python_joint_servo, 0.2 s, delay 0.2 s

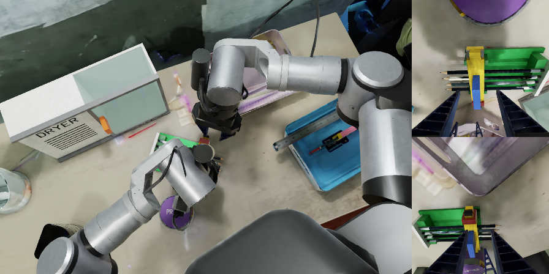R joints -65 -54 60 -93 -86 80 11, 355 -151 97, -8 13 -99, -77 -63 -2, 39. L joints -62 19 -60 -99 48 90 -125, 319 -73 82, 13 -13 -98, 75 66 1, 62. Camera 172 -11 982, 21 -13 -97, -53 -85 0
right.servo_j([-1.142, -0.950, 1.045, -1.622, -1.503, 1.402, 0.190])
right.gripper.move(0.039)
left.servo_j([-1.084, 0.328, -1.043, -1.736, 0.830, 1.570, -2.183])
left.gripper.move(0.062)

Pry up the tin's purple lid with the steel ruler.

right.servo_j([-1.025, -1.173, 0.970, -1.798, -1.572, 1.332, 0.264])
right.gripper.move(0.037)
left.servo_j([-1.102, 0.436, -1.044, -1.907, 0.934, 1.639, -2.170])
left.gripper.move(0.103)
